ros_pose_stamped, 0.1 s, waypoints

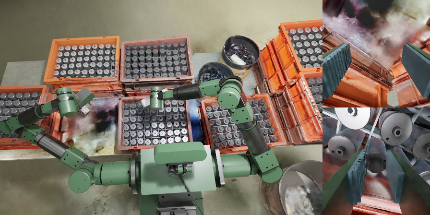R 384 77 108, 16 6 -99, -41 91 -1, 22. L 334 441 240, 16 14 -98, -68 74 0, 59. Camera -24 52 1128, 35 -1 -94, -6 -100 -1
right_pose: {position: {x: 0.3842, y: 0.0767, z: 0.1082}, orientation: {x: -0.211, y: 0.974, z: 0.015, w: 0.085}}
right_gripper: {position: 0.0221}
left_pose: {position: {x: 0.3344, y: 0.4410, z: 0.2399}, orientation: {x: -0.362, y: 0.926, z: 0.039, w: 0.099}}
left_gripper: {position: 0.0593}

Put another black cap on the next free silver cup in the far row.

right_pose: {position: {x: 0.3821, y: 0.0746, z: 0.1485}, orientation: {x: -0.211, y: 0.973, z: 0.016, w: 0.087}}
right_gripper: {position: 0.0225}
left_pose: {position: {x: 0.3352, y: 0.4389, z: 0.2393}, orientation: {x: -0.361, y: 0.927, z: 0.039, w: 0.099}}
left_gripper: {position: 0.0598}
